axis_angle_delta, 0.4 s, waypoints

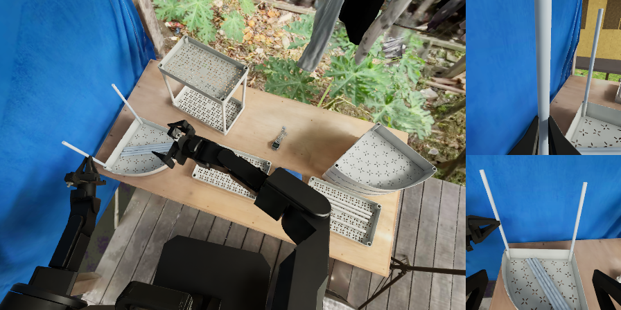R 460 198 268, 20 95 -22, 98 -20 0, 98. L 370 466 173, 95 30 4, 30 -95 0, 8. Camera 191 -90 1026, 33 8 -94, 21 -98 -1

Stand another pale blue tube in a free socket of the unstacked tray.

right position: 0.0 0.0 0.0; gripper: 10.0
left position: 0.0 -0.1 0.0; rotation: -0.64 0.77 -0.01 0.6; gripper: 0.0
